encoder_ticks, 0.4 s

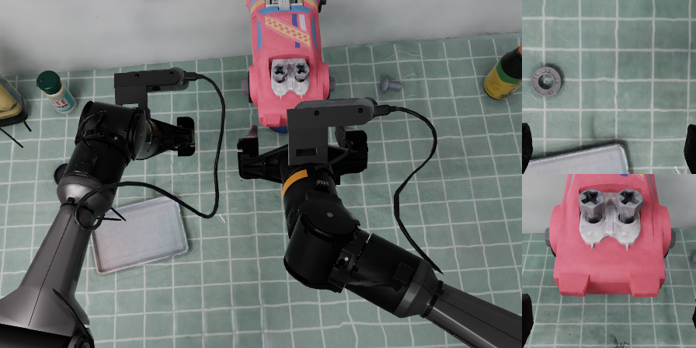R joints 55 98 -91 -48 63 72, 365 -23 282, 76 -2 -65, -3 -100 0, 99. L joints -15 109 -88 2 55 -14, 429 185 147, 30 -2 -95, -5 -100 1, 93. Camera 91 49 953, 32 -3 -95, -10 -100 0
2674,3169,1017,1506,2760,2863,99,1878,3284,1045,2071,2678,1891,93

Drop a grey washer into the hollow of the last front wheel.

2678,3183,1001,1499,2773,2868,100,1987,3462,916,2030,2762,2033,82
